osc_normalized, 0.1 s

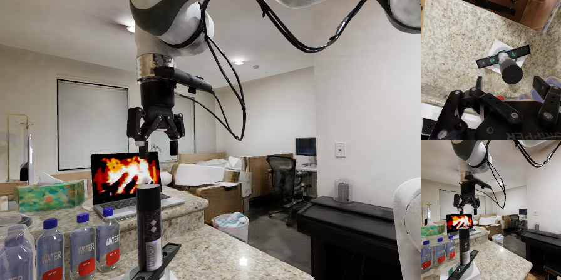R 445 155 348, -2 -3 -100, -23 97 -2, 88. Camera 39 399 377, 71 -70 2, -70 -71 -2

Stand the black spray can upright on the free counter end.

[-0.002, 0.022, 0.001, 0.002, 0.001, 0.006, -1.00]
